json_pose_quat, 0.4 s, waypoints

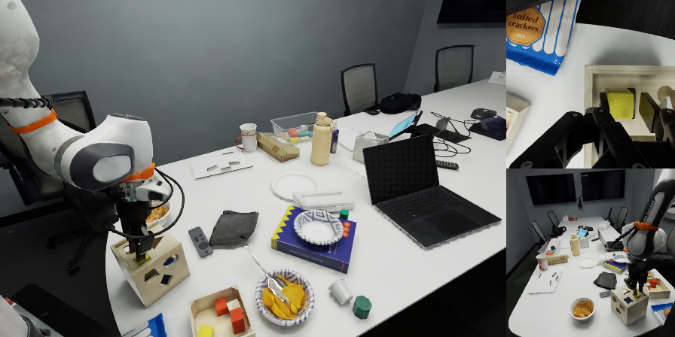R 276 52 160, -23 8 -97, 33 94 0, 37. Camera 23 -414 649, 77 38 -52, 42 -91 -5
{"arm": {"position": [0.276, 0.052, 0.160], "rotation": [0.121, -0.165, -0.979, -0.019], "gripper": 0.037}}

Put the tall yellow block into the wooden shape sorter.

{"arm": {"position": [0.276, 0.052, 0.185], "rotation": [0.122, -0.163, -0.979, -0.019], "gripper": 0.087}}
